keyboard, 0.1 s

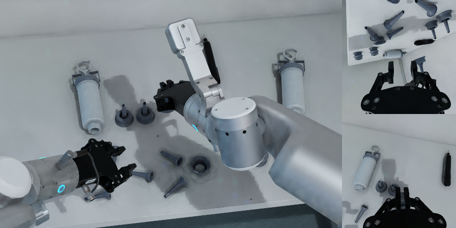R -6 653 541, -38 53 76, 90 0 44, 6. L -83 691 411, 53 64 55, -56 -23 80, 28. Camera 802, 0 81 59, 100 0 0

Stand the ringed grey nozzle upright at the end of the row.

R> a3 f20 w11 x6 L> a8 f10 s3 k6 e3 j8 x1
